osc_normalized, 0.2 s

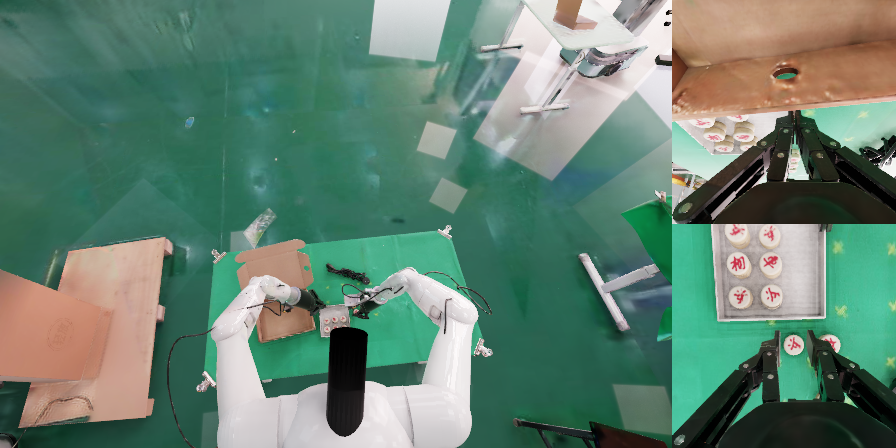R 373 -82 44, -1 38 -93, 100 0 0, 30. L 410 56 25, 1 -45 -89, 100 2 0, 2. Camera 55 0 1442, 48 -2 -88, -7 -100 -2

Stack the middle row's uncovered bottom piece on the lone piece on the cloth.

[-0.033, 0.153, 0.043, 0.000, 0.000, 0.000, 0.39, 0.000, 0.000, 0.000, 0.000, 0.000, 0.000, 1.00]
